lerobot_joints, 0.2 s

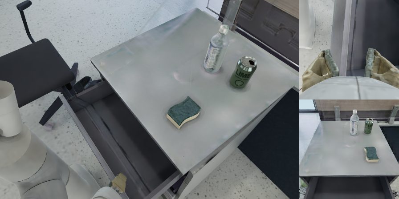R joints -6 -40 5 147 40 53 -122, 174 -204 -74, 40 46 -79, 88 6 48, 72. Camera 170 -408 669, 34 45 -83, 80 -61 0
{"j1.pos": -6.4, "j2.pos": -40.0, "j3.pos": 5.2, "j4.pos": 147.1, "j5.pos": 39.6, "j6.pos": 52.7, "j7.pos": -121.5, "grip.pos": 42}

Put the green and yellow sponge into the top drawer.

{"j1.pos": -3.8, "j2.pos": -36.1, "j3.pos": 6.1, "j4.pos": 140.2, "j5.pos": 34.6, "j6.pos": 56.5, "j7.pos": -122.9, "grip.pos": 47}
